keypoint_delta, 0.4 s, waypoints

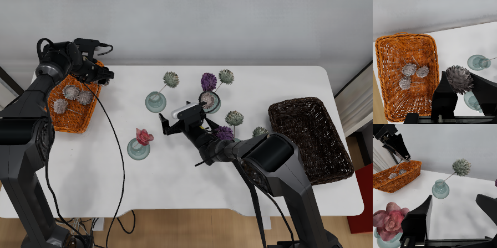R -28 800 428, -51 36 78, 86 12 50, 99. L -274 739 514, 13 94 33, 98 -7 -18, 46. Camera 907, 1 90 43, 100 -1 0

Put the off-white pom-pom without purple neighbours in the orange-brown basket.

R589369476532580486562599430 L417525479461516456515501488
